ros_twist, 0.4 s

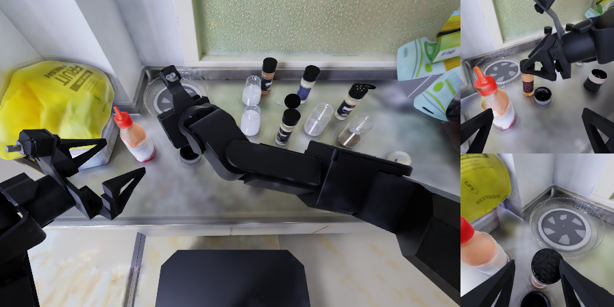R 526 145 131, 66 56 -50, 64 -77 -2, 50. L 390 216 170, 77 -53 -35, -57 -82 -1, 99. Base. Camera 216 25 488, 50 -1 -86, 0 -100 1

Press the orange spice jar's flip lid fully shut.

right_twist: {linear: {x: -0.004, y: -0.002, z: -0.014}, angular: {x: 0.00, y: 0.03, z: -0.02}}
right_gripper: {position: 0.072}
left_twist: {linear: {x: 0.000, y: 0.000, z: 0.000}, angular: {x: 0.00, y: 0.00, z: 0.00}}
left_gripper: {position: 0.099}
cmd_vel: {linear: {x: 0.000, y: 0.000}, angular: {z: 0.000}}
